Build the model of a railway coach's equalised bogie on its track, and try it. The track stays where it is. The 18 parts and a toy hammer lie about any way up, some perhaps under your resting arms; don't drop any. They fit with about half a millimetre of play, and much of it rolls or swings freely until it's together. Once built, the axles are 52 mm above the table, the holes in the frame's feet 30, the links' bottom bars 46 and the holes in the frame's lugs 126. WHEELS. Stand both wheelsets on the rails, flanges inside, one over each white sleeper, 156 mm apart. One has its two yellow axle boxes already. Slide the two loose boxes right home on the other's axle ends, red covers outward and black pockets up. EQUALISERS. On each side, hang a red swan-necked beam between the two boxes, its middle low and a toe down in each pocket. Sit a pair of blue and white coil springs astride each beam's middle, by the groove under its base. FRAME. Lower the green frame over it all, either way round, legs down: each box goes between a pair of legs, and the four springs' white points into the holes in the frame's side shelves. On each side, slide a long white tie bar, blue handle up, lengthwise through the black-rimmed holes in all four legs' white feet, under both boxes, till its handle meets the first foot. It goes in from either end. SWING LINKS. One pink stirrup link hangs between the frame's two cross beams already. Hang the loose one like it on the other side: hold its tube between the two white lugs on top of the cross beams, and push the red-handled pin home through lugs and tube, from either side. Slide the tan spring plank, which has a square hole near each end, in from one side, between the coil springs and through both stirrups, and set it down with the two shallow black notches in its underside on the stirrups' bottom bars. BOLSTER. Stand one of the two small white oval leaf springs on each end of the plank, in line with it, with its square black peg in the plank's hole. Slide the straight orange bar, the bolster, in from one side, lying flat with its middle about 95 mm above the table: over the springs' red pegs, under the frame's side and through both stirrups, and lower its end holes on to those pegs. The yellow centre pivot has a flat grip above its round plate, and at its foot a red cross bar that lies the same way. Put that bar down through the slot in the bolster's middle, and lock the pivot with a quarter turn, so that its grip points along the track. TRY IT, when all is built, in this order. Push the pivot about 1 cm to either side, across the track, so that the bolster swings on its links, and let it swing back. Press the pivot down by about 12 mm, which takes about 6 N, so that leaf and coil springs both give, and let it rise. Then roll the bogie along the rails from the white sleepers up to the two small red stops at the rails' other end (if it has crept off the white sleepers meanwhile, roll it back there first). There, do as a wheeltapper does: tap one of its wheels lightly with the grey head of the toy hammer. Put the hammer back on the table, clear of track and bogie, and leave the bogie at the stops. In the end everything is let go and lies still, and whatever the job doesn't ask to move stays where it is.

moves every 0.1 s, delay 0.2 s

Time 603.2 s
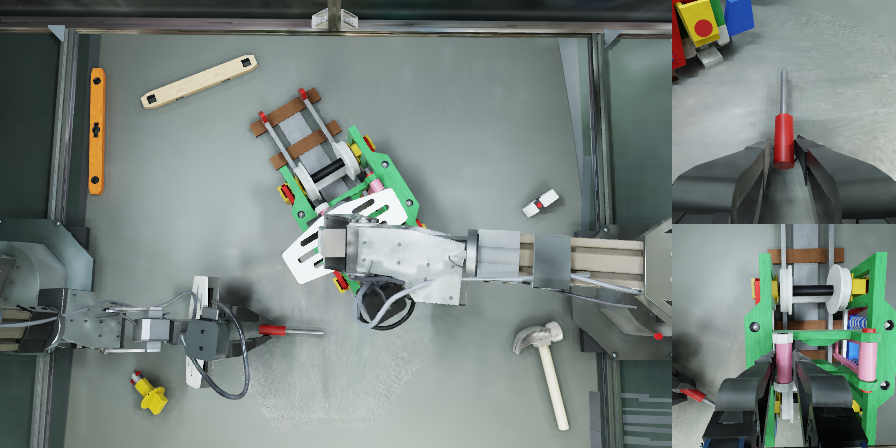C583 R506681274487597522586500551013 L481702234584553495507499600013

L456472504503506497490
L457474518506504500490
L461475528508502502490
L471476542510499506490
